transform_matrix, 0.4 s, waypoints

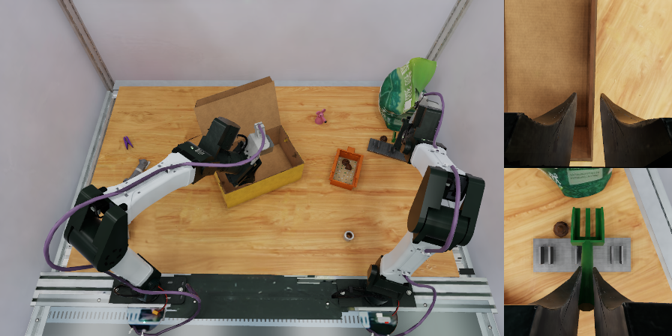R 435 -442 88, 71 -26 -65, -36 -93 -2, 13. L 287 31 133, 27 -65 -71, -91 -42 5, 23. Camera -162 10 956, 50 2 -87, 1 -100 -1
right matrix: 0.599 -0.362 0.714 0.435 -0.248 -0.932 -0.264 -0.442 0.761 -0.019 -0.648 0.088; gripper: 0.013
left matrix: 0.331 -0.905 0.267 0.287 -0.628 -0.423 -0.653 0.031 0.704 0.049 -0.709 0.133; gripper: 0.023

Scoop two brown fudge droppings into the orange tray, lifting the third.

right matrix: 0.595 -0.345 0.726 0.438 -0.228 -0.938 -0.260 -0.442 0.771 -0.010 -0.637 0.081; gripper: 0.000
left matrix: 0.332 -0.905 0.266 0.287 -0.629 -0.423 -0.653 0.031 0.703 0.049 -0.709 0.133; gripper: 0.024
